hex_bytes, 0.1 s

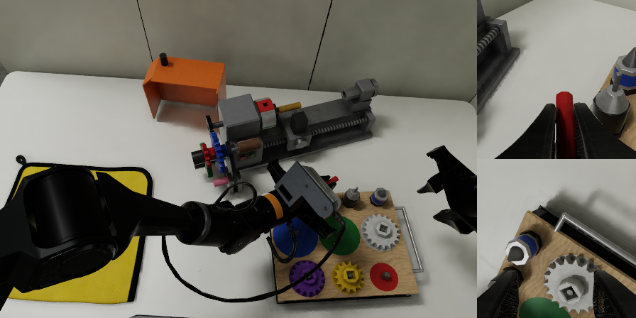R 324 553 245, -14 94 32, 49 35 -80, 43. L 162 600 300, 80 31 51, 54 -2 -84, 10. Camera 708, 0 86 51, 100 0 0

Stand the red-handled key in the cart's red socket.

7ED80884383574C95D8E67FE8057FC7F1800805FFF
